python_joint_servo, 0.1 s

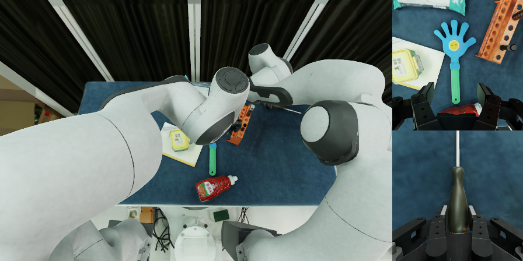R joints -15 46 19 -96 -47 121 90, 631 -319 26, -13 -42 -90, -97 26 2, 28. L joints -42 -3 3 -138 4 138 -85, 392 -54 211, 7 -1 -100, -2 -100 1, 62. Camera 118 6 872, 38 2 -93, 7 -100 0
right.servo_j([-0.254, 0.799, 0.327, -1.668, -0.812, 2.112, 1.578])
right.gripper.move(0.028)
left.servo_j([-0.726, -0.060, 0.059, -2.413, 0.061, 2.412, -1.480])
left.gripper.move(0.062)

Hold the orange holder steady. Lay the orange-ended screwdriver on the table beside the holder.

right.servo_j([-0.250, 0.801, 0.318, -1.664, -0.832, 2.119, 1.582])
right.gripper.move(0.056)
left.servo_j([-0.726, -0.043, 0.059, -2.401, 0.061, 2.415, -1.480])
